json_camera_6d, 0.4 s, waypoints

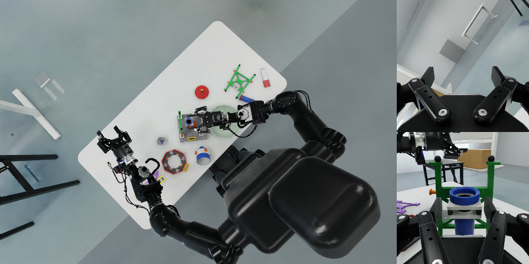R -44 -49 1017, -99 13 1, -13 -99 11, 61. L -418 -15 919, -60 -80 8, 45 -25 85, 88. Camera 1173, -1 -10 -99
{"right": {"position": [-0.044, -0.049, 1.017], "rotation": [-0.021, -0.106, -0.994, -0.132, -0.985, 0.108], "gripper": 0.061}, "left": {"position": [-0.418, -0.015, 0.919], "rotation": [0.658, -0.550, -0.515, 0.455, -0.255, 0.853], "gripper": 0.088}}

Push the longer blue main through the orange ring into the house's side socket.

{"right": {"position": [0.026, -0.063, 1.014], "rotation": [-0.026, 0.074, -0.997, -0.237, -0.969, -0.066], "gripper": 0.062}, "left": {"position": [-0.418, -0.015, 0.919], "rotation": [0.658, -0.550, -0.515, 0.455, -0.255, 0.853], "gripper": 0.088}}
